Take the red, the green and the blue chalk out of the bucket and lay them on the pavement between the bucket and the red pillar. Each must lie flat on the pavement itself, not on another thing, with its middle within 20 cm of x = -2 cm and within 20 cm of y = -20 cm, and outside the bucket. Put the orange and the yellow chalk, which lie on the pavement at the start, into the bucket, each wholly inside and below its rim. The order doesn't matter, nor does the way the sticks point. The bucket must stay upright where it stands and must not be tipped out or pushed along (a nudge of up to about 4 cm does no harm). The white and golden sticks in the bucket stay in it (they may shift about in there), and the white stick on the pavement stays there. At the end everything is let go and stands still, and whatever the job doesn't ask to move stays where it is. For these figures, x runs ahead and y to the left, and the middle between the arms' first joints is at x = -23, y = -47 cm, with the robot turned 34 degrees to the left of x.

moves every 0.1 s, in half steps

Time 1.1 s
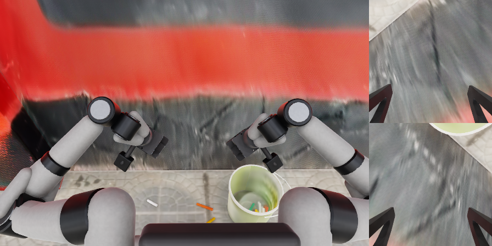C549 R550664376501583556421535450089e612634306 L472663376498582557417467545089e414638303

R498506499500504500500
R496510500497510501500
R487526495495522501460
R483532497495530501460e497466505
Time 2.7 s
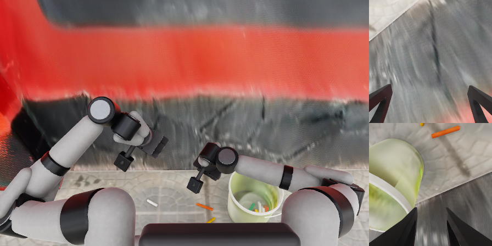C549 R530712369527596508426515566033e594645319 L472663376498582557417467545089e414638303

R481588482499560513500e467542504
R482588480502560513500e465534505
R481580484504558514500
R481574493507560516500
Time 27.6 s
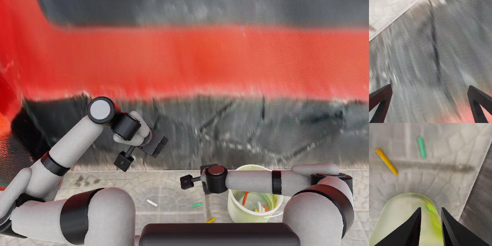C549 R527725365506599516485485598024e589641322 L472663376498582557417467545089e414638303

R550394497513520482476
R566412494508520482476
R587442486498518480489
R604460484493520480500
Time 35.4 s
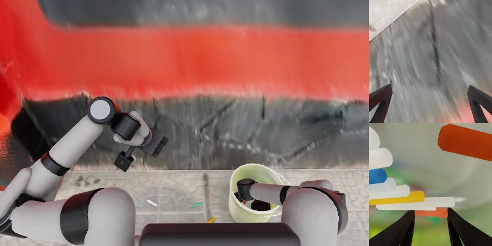C549 R588761358545588487522503597039e589652318 L472663376498582557417467545089e414638303

R502480485
R502462489
R496452495
R499466502
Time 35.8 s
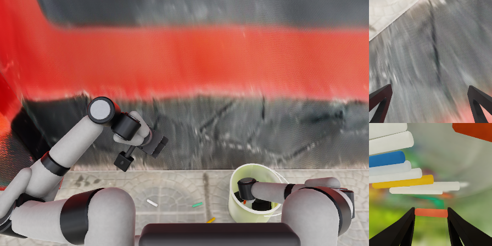C549 R587755357545589487521503598039e592649317 L472663376498582557417467545089e414638303

R504486498
R505498491
R505498491
R505498491
R505498491
R505498491
R505498491
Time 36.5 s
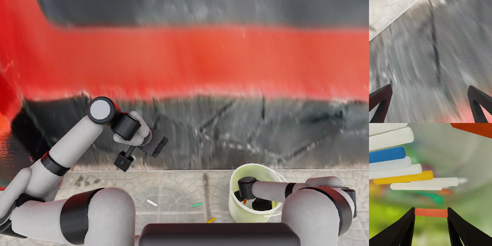C549 R587754357545588487522504598039e592648317 L472663376498582557417467545089e414638303

R502498497
hold
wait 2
R499490502
R498482503498498499500
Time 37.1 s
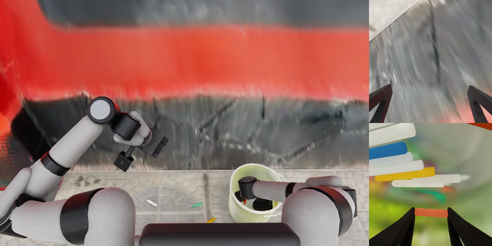C549 R588753356545588486522504597039e593646317 L472663376498582557417467545089e414638303

R498460511500490500500
R497442517502482501500
R499414525503474499500
R502396532503468499500
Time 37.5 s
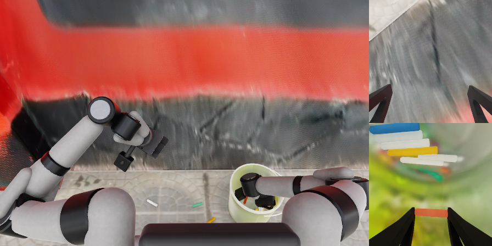C549 R587741357547588491509506599039e596635317 L472663376498582557417467545089e414638303

R501380538503468499500
R504372537504470500500
R491380527504476500500
R479390516503484502500
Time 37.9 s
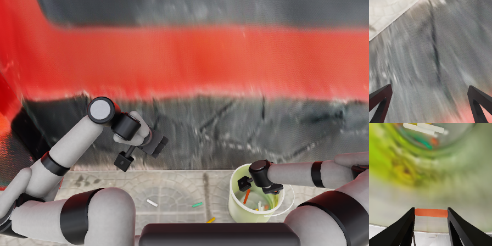C549 R586720362547588499493505600039e600616314 L472663376498582557417467545089e414638303

R450416506502490504500
R429436498501492505500
R402466485500494507500
R379488478498494511500
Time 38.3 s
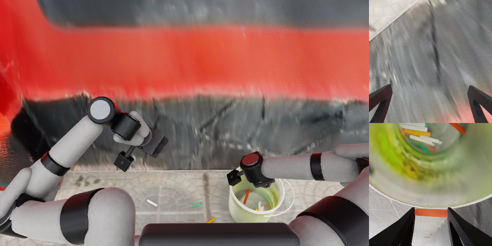C549 R571706360544590502487504599039e597609315 L472663376498582557417467545089e414638303

R365500477497492512500
R363504476497494512500
R368520476497494512500
R373538475496492511500
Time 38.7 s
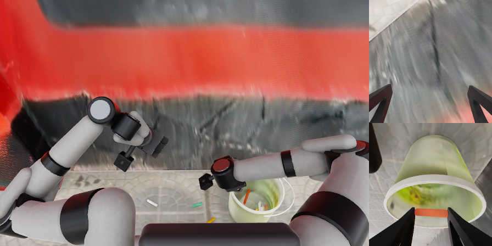C549 R546708356538593503483503599039e587616325 L472663376498582557417467545089e414638303

R387562476496494511500
R398576480496494511500
R409596482497494512500
R414606485499494513500
